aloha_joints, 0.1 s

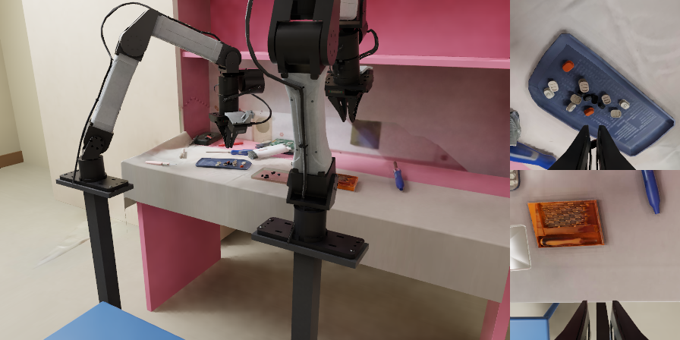R joints 6 69 71 -73 2 5, 247 -290 197, 32 -1 -95, 0 -100 1, 18. L joints -38 115 92 -67 0 82, 300 77 70, 0 0 -100, -86 50 0, 8. Camera -660 -584 373, 81 49 -31, 51 -86 0
[-0.664, 2.012, 1.608, -1.174, -0.003, 1.435, 0.08, 0.105, 1.210, 1.234, -1.269, 0.040, 0.094, 0.18]

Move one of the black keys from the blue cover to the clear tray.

[-0.748, 1.989, 1.612, -1.060, 0.017, 1.209, 0.00, 0.105, 1.210, 1.234, -1.269, 0.040, 0.094, 0.17]
